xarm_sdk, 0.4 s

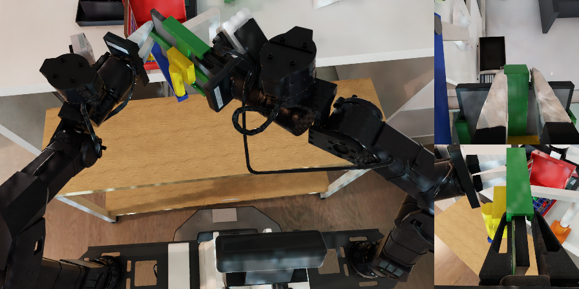R 317 54 313, 72 64 -27, 67 -74 1, 20. L 410 150 272, 84 -53 3, -3 1 100, 22. Camera 6 55 705, 38 -3 -93, -6 -100 0
right.set_servo_cartesian([316.6, 53.8, 312.7, 176.9, -74.6, 45.1])
right.set_gripper_position(169)
left.set_servo_cartesian([410.3, 149.8, 272.0, 88.4, -0.4, 57.7])
left.set_gripper_position(184)

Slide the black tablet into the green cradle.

right.set_servo_cartesian([290.7, 29.6, 322.8, 176.6, -74.6, 45.5])
right.set_gripper_position(185)
left.set_servo_cartesian([409.8, 148.6, 272.0, 88.4, -0.6, 57.5])
left.set_gripper_position(0)
